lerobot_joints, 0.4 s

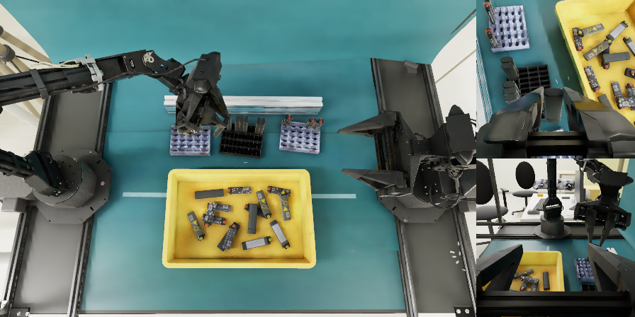R joints 0 -55 68 0 -16 0, 5 -178 314, 2 100 6, 100 -2 0, 68. L joints 33 -2 25 -53 49 76, 119 49 192, -29 -69 -66, -95 29 11, 20. Camera -158 24 806, 29 -1 -96, 0 -100 1
{"right_j1.pos": -0.1, "right_j2.pos": -55.2, "right_j3.pos": 67.7, "right_j4.pos": 0.0, "right_j5.pos": -16.2, "right_j6.pos": 0.3, "right_grip.pos": 99, "left_j1.pos": 32.6, "left_j2.pos": -2.4, "left_j3.pos": 25.1, "left_j4.pos": -53.4, "left_j5.pos": 49.1, "left_j6.pos": 76.5, "left_grip.pos": 28}

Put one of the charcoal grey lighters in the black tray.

{"right_j1.pos": -0.1, "right_j2.pos": -55.2, "right_j3.pos": 67.7, "right_j4.pos": 0.0, "right_j5.pos": -16.2, "right_j6.pos": 0.3, "right_grip.pos": 99, "left_j1.pos": 33.6, "left_j2.pos": -1.3, "left_j3.pos": 28.9, "left_j4.pos": -62.3, "left_j5.pos": 45.3, "left_j6.pos": 79.4, "left_grip.pos": 8}
